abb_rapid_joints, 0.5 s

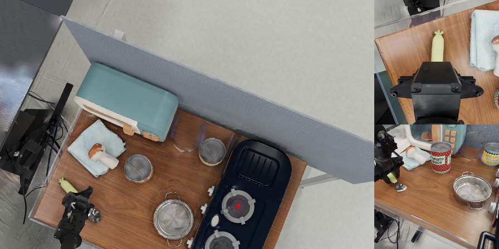R joints 25 16 37 29 24 -74, 268 161 23, 18 28 -94, 95 -29 9, 20. Camera 356 -100 1444, 14 7 -99, 42 -91 0
MoveAbsJ [25.2,16.1,36.6,29.1,23.5,-74.4], vmax, fine, tool0;
g_MoveTo 19.9;

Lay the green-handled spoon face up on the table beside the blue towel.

MoveAbsJ [25.6,17.6,36.4,31.4,21.9,-77.0], vmax, fine, tool0;
g_MoveTo 0.0;
